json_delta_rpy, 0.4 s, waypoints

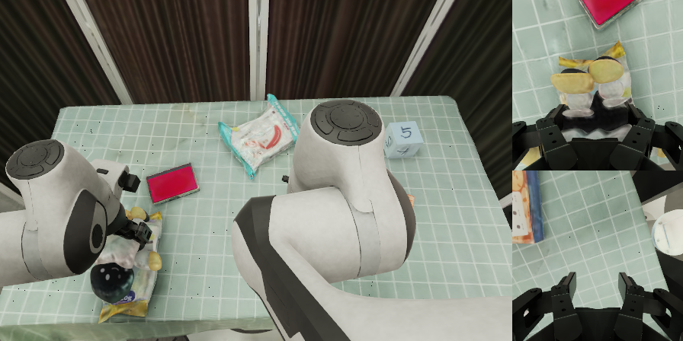R 337 -79 172, 0 0 -100, -95 30 0, 50. L 334 289 72, 1 0 -100, -17 -99 0, 68. Camera 133 -2 756, 48 3 -88, 6 -100 0

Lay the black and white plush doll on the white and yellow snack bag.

{"right": {"position": {"x": -0.1, "y": 0.0, "z": -0.1}, "rotation": {"roll": 0.0, "pitch": 0.0, "yaw": -0.1}}, "left": {"position": {"x": -4.6, "y": -0.3, "z": -3.9}, "rotation": {"roll": 0.3, "pitch": 0.3, "yaw": 0.5}, "grip": 0.69}}
